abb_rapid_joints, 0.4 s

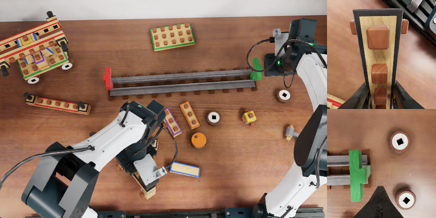R joints -11 113 89 -42 -1 -11, 460 -333 118, 39 -5 -92, 0 -100 5, 0. L joints -36 99 59 -71 7 111, 150 115 77, -37 10 -92, -52 80 29, 31. Camera 31 29 898, 35 0 -94, -3 -100 -1
T_ROB_R: MoveAbsJ [-11.0,113.3,88.5,-41.8,-1.0,-11.2], vmax, fine, tool0;
T_ROB_R: g_MoveTo 0.0;
T_ROB_L: MoveAbsJ [-35.6,98.7,58.9,-71.4,7.1,110.6], vmax, fine, tool0;
T_ROB_L: g_MoveTo 30.9;

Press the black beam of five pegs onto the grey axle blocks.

T_ROB_L: MoveAbsJ [-36.9,95.5,56.7,-70.7,6.2,108.2], vmax, fine, tool0;
T_ROB_L: g_MoveTo 0.3;
